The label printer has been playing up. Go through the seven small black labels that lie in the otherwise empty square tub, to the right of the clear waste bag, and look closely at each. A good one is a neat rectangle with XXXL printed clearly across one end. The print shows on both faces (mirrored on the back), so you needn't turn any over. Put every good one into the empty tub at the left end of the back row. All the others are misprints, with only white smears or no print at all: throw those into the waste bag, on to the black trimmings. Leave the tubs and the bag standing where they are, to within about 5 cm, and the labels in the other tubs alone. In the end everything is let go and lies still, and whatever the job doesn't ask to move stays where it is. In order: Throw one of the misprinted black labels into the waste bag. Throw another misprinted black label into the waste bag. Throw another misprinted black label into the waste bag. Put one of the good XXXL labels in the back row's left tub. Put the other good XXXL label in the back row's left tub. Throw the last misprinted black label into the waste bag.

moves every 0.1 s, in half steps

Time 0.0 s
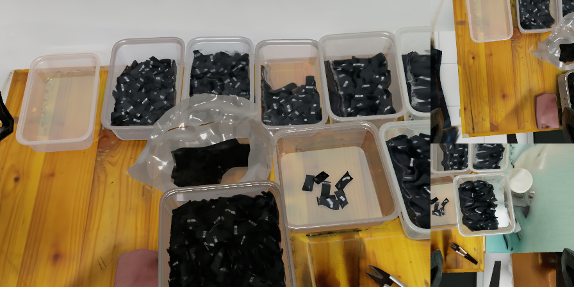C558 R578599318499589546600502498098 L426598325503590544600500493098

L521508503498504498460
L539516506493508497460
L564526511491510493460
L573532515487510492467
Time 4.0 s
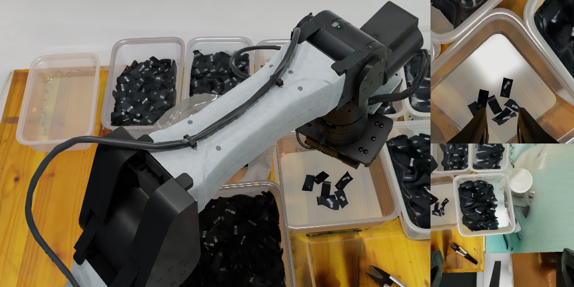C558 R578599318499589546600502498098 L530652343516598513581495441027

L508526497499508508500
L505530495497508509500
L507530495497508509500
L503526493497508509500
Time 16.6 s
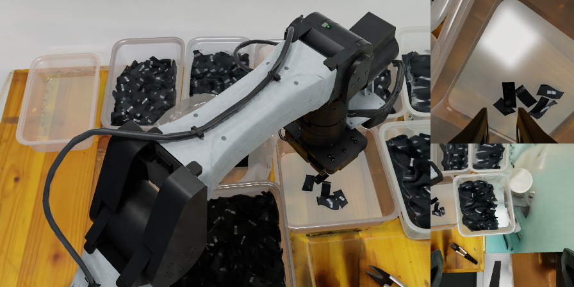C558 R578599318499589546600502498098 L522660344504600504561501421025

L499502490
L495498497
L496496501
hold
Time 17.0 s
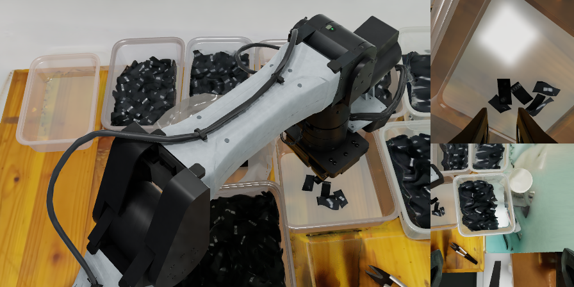C558 R578599318499589546600502498098 L522660343503600503561501421025

hold
hold
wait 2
L500504498500494500500
L501506494498488502500
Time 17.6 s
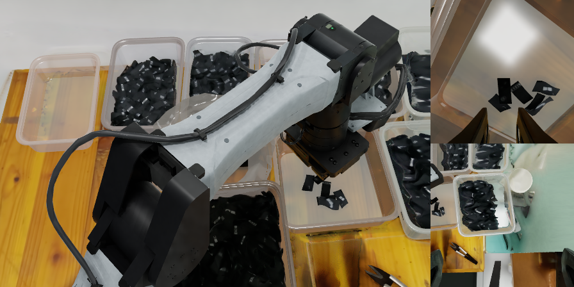C558 R578599318499589546600502498098 L522660343503600503562501422025

L499516496499488504500
L499526496497492505500
L499524496497496505500
L500524498
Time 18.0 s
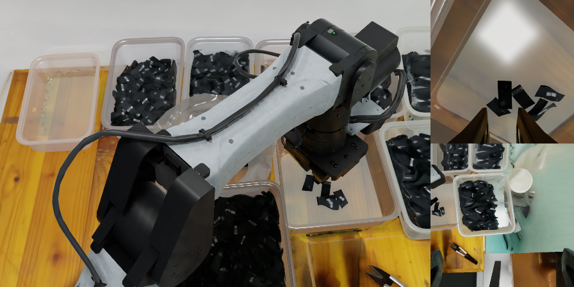C558 R578599318499589546600502498098 L522663342501600501565500424025

L502520500498498502500
L502518500
L502524500499500504500
L504524499
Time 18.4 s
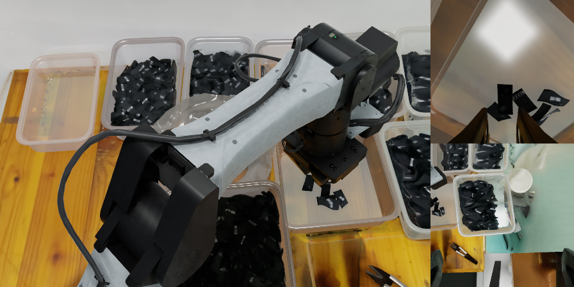C558 R578599318499589546600502498098 L522665342500600500566500425025

L504522501
L502518500498500502500
L504510501
L504508501
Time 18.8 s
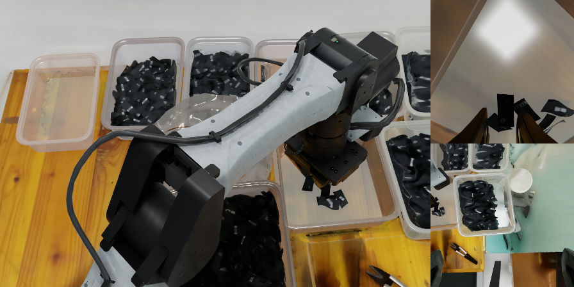C558 R578599318499589546600502498098 L522667343499600500566500425025

L502504498
L499504496
L499504496
L499504496
L499504496
L499504496
L499504496
L499504496
L499504496
L499504496
L498504498
L498504498
L498504498
L498504498
L498504498
L498504498
L498504498
L498504498
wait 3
L498502500500500500495
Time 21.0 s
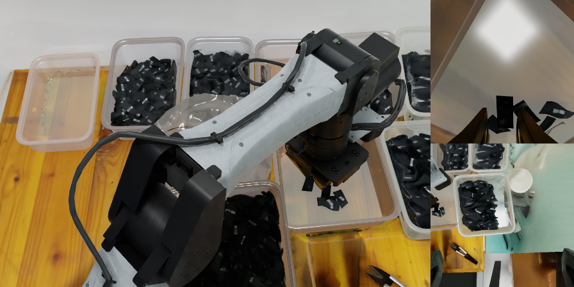C558 R578599318499589546600502498098 L522668342499600499566500425025

L498502500500500500495
L498502500500500500490
L496502503500500500490
L496502503500500500491
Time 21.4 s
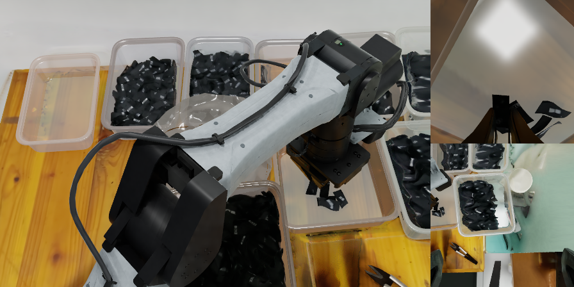C558 R578599318499589546600502498098 L523668342499600499565500424012

L494502503500500500493
L495502505500498500494
L495502505500498500495
L495502505500498502495
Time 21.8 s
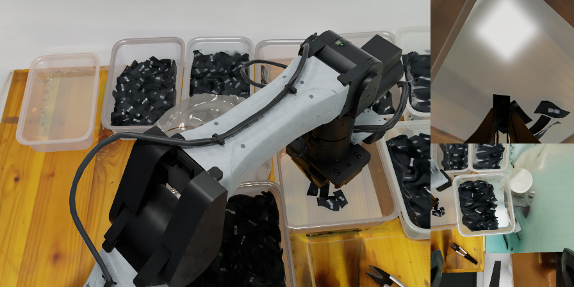C558 R578599318499589546600502498098 L523668342499600499565500424011

L495502505500498502505
L495502505
L495502505
L495502505
L495502505
L495502505
L495502505
L495502505
L497484507504498497500
L499468510505498495500
L502442512511498490500
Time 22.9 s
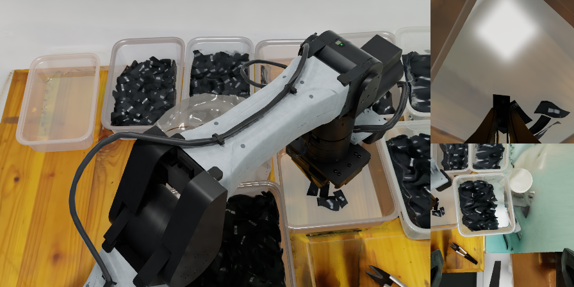C558 R578599318499589546600502498098 L523668342499600499565500424011

L504418516514498486500
L502392514518496483500
L500368516521492479500
L494350517524488474500
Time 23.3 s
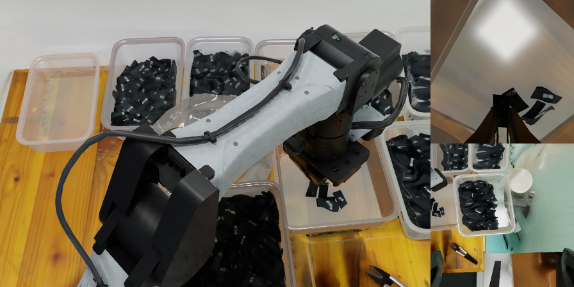C558 R578599318499589546600502498098 L522662340500600501567500425011

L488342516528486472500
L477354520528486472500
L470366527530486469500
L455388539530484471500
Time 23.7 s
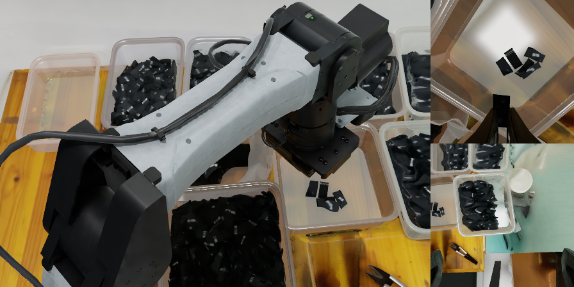C558 R578599318499589546600502498098 L517649337504600504569500428011

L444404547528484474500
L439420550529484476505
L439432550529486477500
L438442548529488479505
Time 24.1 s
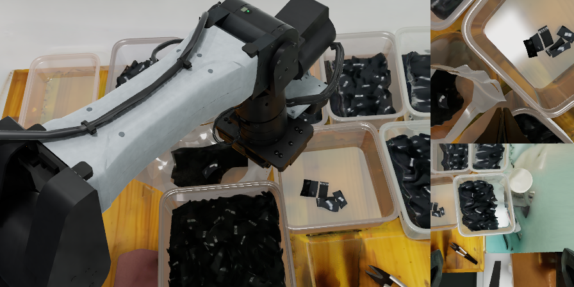C558 R578599318499589546600502498098 L502646338506600508576500435001

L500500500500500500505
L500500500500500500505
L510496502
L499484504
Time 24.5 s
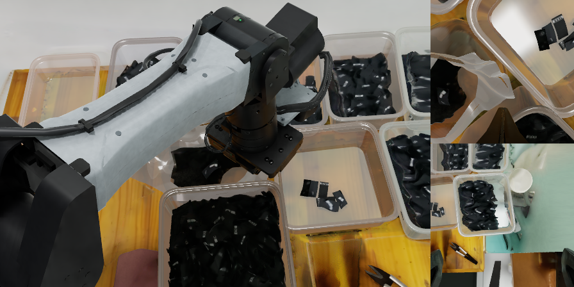C558 R578599318499589546600502498098 L500649337504600506577501436000

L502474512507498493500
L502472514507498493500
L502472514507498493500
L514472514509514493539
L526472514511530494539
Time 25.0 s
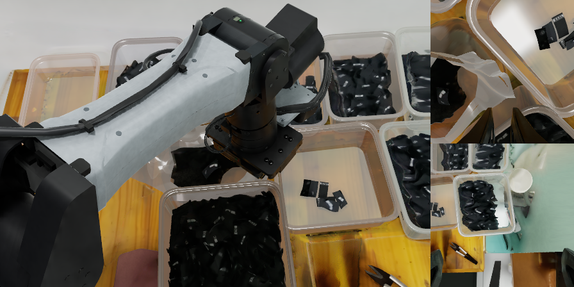C558 R578599318499589546600502498098 L500649337504600506576501435028

L537470515513544494521
L543470518515552494500
L547478515514558496500
L548486511512560498500
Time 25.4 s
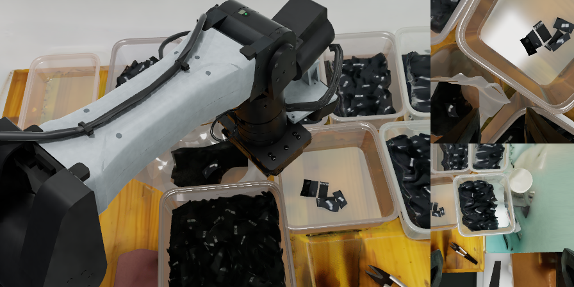C558 R578599318499589546600502498098 L504646339507599509563503423038

L548492511512560500500
L546492509512562500500
L546494511512562502500
L546498513510562502500
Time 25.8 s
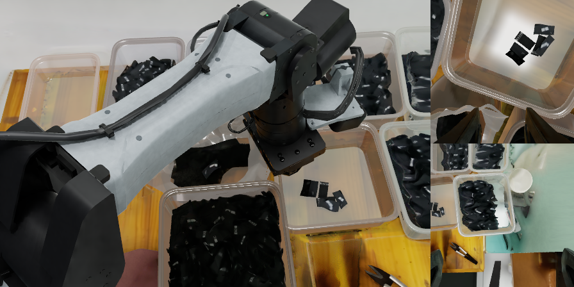C558 R578599318499589546600502498098 L510646339509599511541506409038

L542506512509562505500
L536514509507562505500
L527520506505560507500
L523522507505560507500
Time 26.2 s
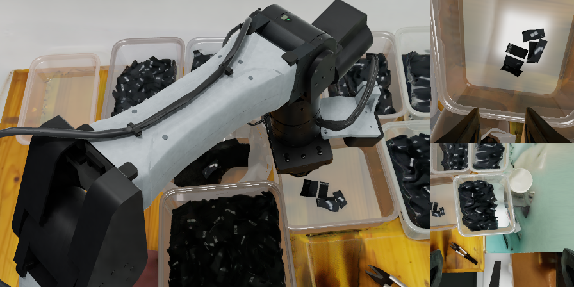C558 R578599318499589546600502498098 L514650340509599510512509401038

L519512507505546505500
L515510506505544503500
L515508506505542503500
L513510506505540503500
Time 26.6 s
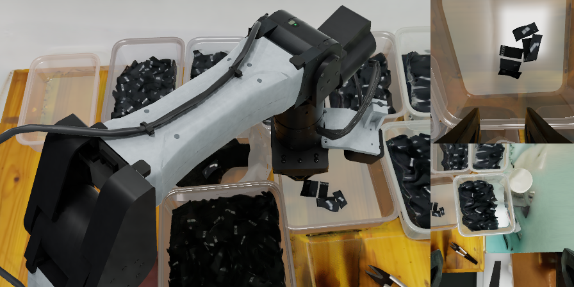C558 R578599318499589546600502498098 L515652340508599509495509401038

L515510506503532504500
L515510508502530502500
L515510508502532502500
L513510504503534504500
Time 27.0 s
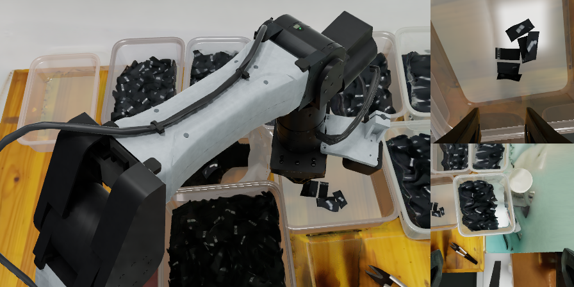C558 R578599318499589546600502498098 L515655341506600507481508402038

L511508504502532502500
L511504504502524502500
L511500504504518499500
L511498504504512499500
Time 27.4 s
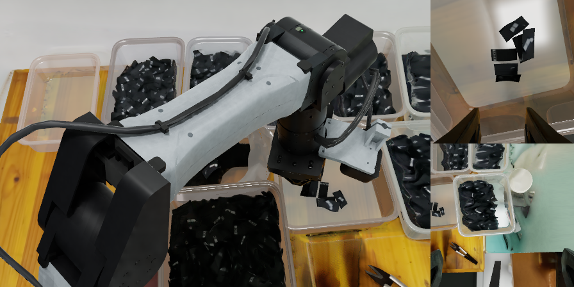C558 R578599318499589546600502498098 L515656341506600507473508404038

L511498504504510499500
L511498504502508500500
L511498504502508500500
L511498504502506500500
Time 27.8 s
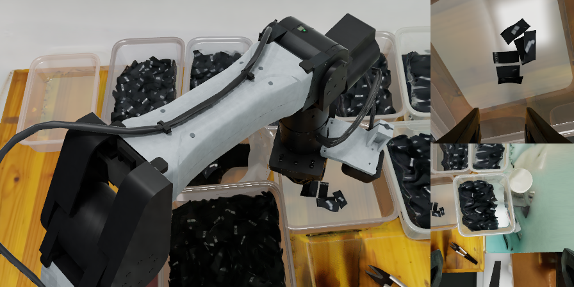C558 R578599318499589546600502498098 L516656341506600507471509405038

L504498501
hold
hold
hold
